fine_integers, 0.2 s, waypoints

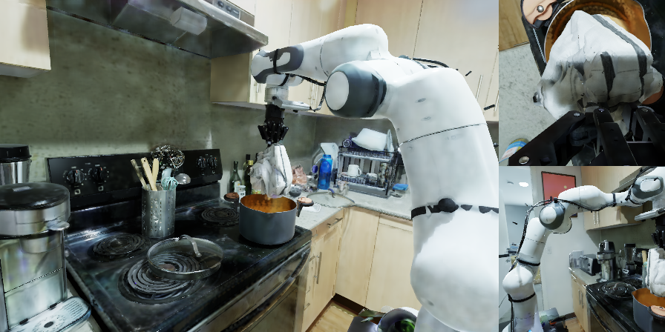R 568 -344 340, 0 1 -100, 32 95 1, 20. Camera 77 464 432, 58 -79 -17, -80 -60 6
56768,-34432,33976,5065,30986,157,1980

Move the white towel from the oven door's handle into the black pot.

56393,-34534,34648,5288,31053,58,0
